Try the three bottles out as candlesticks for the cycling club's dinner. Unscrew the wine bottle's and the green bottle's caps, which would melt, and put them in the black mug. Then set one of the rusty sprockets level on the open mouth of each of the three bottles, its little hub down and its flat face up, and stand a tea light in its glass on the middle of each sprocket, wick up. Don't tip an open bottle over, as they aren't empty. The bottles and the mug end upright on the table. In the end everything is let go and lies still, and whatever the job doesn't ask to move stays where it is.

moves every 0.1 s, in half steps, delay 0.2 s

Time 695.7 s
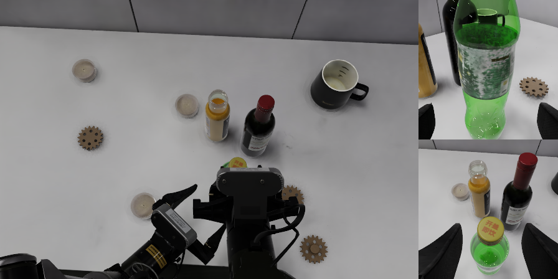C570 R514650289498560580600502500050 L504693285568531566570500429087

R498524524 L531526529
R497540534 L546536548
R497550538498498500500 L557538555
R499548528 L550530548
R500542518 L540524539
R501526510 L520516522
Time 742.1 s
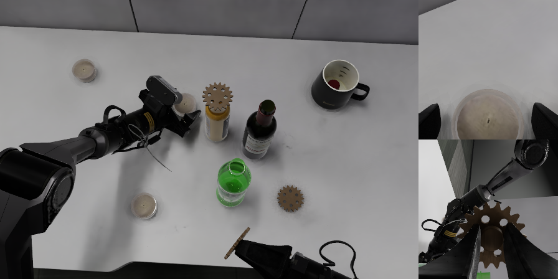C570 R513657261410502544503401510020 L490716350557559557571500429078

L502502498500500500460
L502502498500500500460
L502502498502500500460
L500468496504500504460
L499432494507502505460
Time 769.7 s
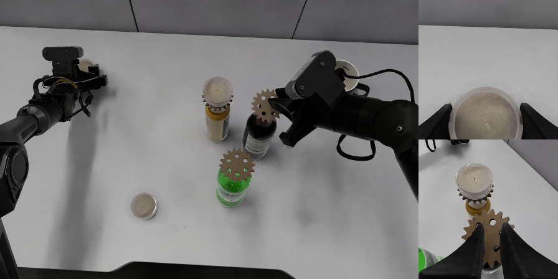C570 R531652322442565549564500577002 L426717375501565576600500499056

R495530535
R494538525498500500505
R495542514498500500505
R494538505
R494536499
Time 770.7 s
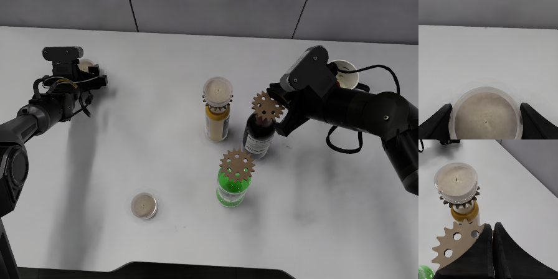C570 R530658328442564550565499576001 L426717375501565576600500499056

R496516496
R499500490
R503482486
R515472469
R528464453
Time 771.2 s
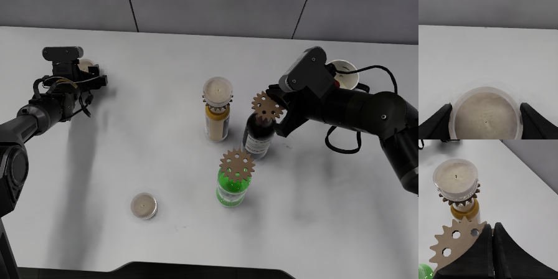C570 R530659327442565549564501576001 L426717375501565576600500499056

R535466447
R537480444
R530492455
R523496464
R512496479
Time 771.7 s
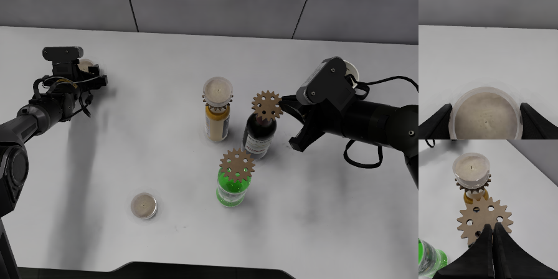C570 R536654317442566548564501577001 L426717375501565576600500499056

R507496487
R503496494
R501496494
R499494494
R499494494
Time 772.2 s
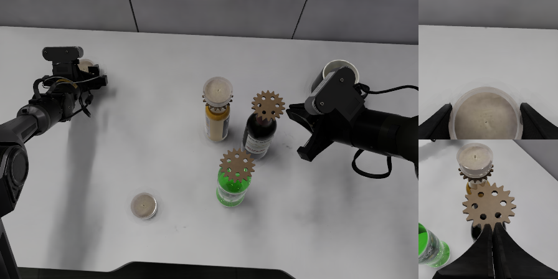C570 R537654316442566548564501577001 L426717375501565576600500499056

R500496496
hold
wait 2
R486492473502500498540 L512468495498502500490
R469486445502498496540 L525438492498506502490
R451494406505494491540 L562410474495516507490
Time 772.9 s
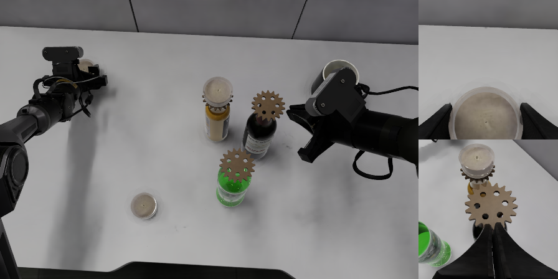C570 R536653313442566548564501577025 L427715375501566575600500498056

R441504381507492489540 L601398461493528509490
R444522366513488489530 L623402441491534511490
R449530362517488488513 L628414424487536513490
R447548374525480490500 L621422413487536515490
R441562385531474489500 L614424405487536517490
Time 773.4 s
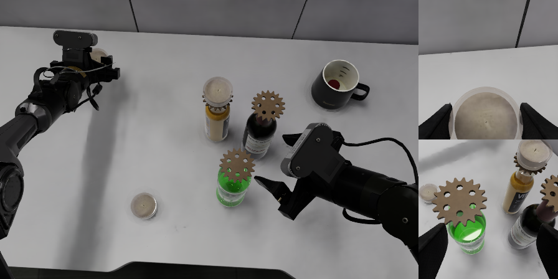C570 R525655288441567546557494582077 L445696369511568573598505482056

R417576423535464487500 L607422400489534515490
R397582453537460485500 L603422394491532513490
R378584485531462487500 L599422391493532511490
R368588502523466488500 L597422391493532511490
R365590514510476495500 L595420393494530505490
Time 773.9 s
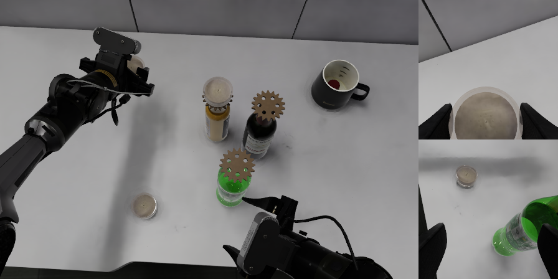C570 R506674271438566543532471590077 L470676349523572565589512456056

R363590522502486502500 L597416395494528499490
R367586538489502513500 L600408403497528492490
R370586548480516520500 L604406404497526486490
R385578557470530527500 L608406404496528482490
R395570562466538529500 L608406404496530480490
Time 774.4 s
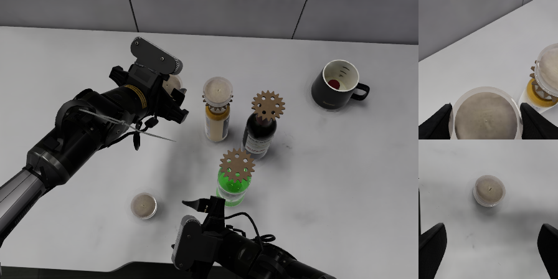C570 R482696278437568538532479592077 L492658330537572558579508439056

R422548553470536529500 L600412407500530482490
R444530543476530524500 L592416407503530484490
R466512525485518517500 L569434423505524488490
R479500514495508510500 L551448439503520492490
R487496507501502506500 L527470461502512496490
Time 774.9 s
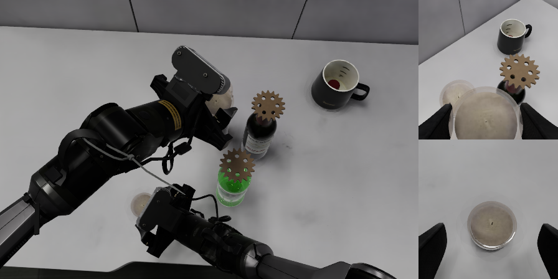C570 R470705285436567538551500586077 L510643314555567551568501427056

R488496505 L510484477500506498490
R488496505 L503492488
R490496505 L501494490
R492496505 L499494490
R494498503 L499494490
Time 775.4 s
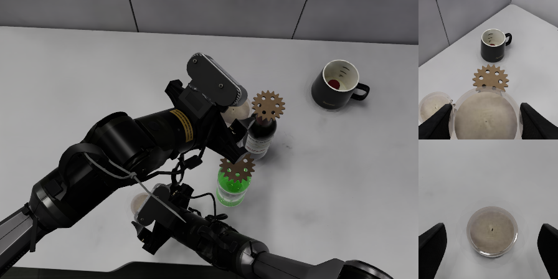C570 R469705286436566539553502585077 L514640311558565549565500424056

L499494492
L501496494
hold
hold
hold
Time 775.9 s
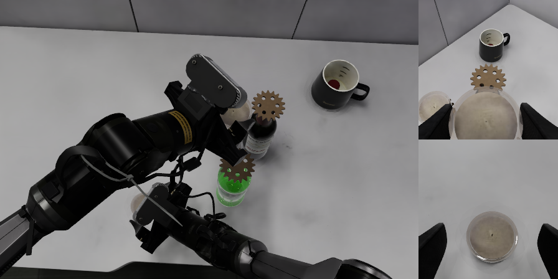C570 R469705287435565539553501585077 L514639310558565549564500423056

hold
R492514505 L513500511
R485526509 L524500520
R483542512 L541506532
R483552512 L554518541
R489546509 L558528545
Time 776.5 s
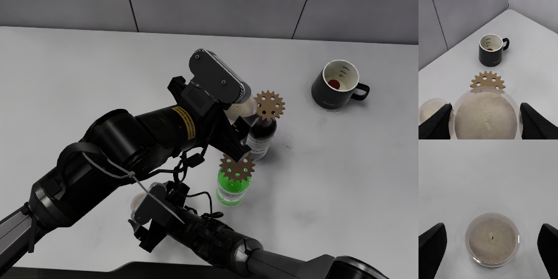C570 R467709288435565539552501585077 L517637312559564549564500423056

R495538507 L558534547
R498518504 L552548542
R498506502 L545558536
L535566527
L526564520
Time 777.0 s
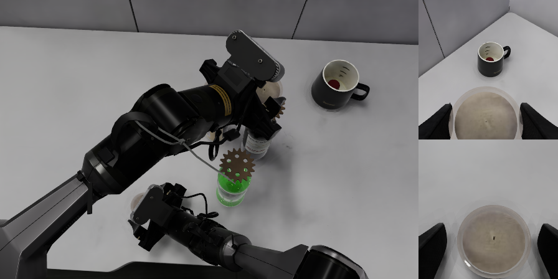C570 R465716289435565539552500585077 L527644321558565548564500423056

L515558515
L509556509
L507548507
L505542506
L502530504
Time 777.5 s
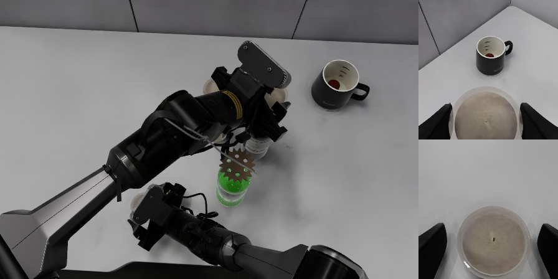C570 R465716289435565539552500585077 L530653323559565548564500423056

L502522504
L502518504
L502516504
L502516504
L502516504
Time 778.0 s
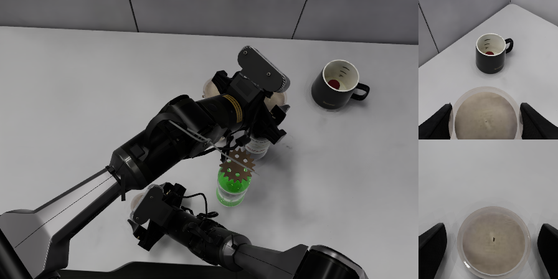C570 R465716289435565539552501585077 L531655323559565549564500423056

L500514504
L500510502
L500506502
hold
hold
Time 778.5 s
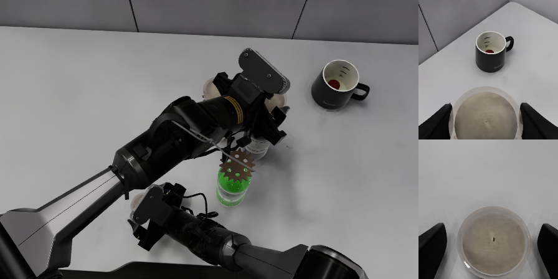C570 R465716289435565539552501585077 L531657323558565548564500423056

hold
hold
R500500500500502500460 L498498500502500500523
R500500500500502500460 L498500500502500500523
R500500500500500500460 L489476493500500500519
R500500498500498500460 L479450486
